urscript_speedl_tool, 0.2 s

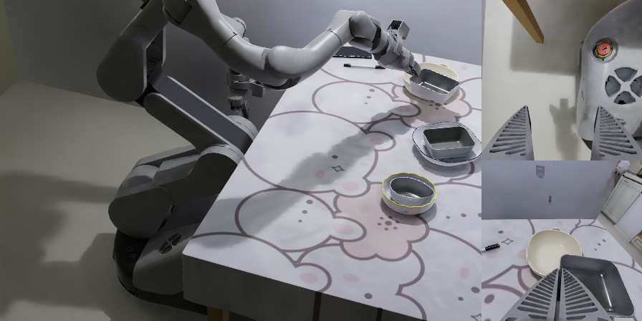R 541 1217 2003, 60 66 44, 72 -22 -65, 2. L 3 1628 2301, 5 100 -1, -28 0 -96, 119. Base. Camera 1330, 0 61 79, 100 0 0

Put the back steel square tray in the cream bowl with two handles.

speedl(in_tool([0.146, -0.178, 0.098, 0.24, 0.06, -0.21]), a=5) # right
rq_move(255) # right
speedl(in_tool([0.000, 0.000, 0.000, 0.00, 0.00, 0.00]), a=5) # left
rq_move(2) # left
set_base([0.000, 0.000, 0.00])
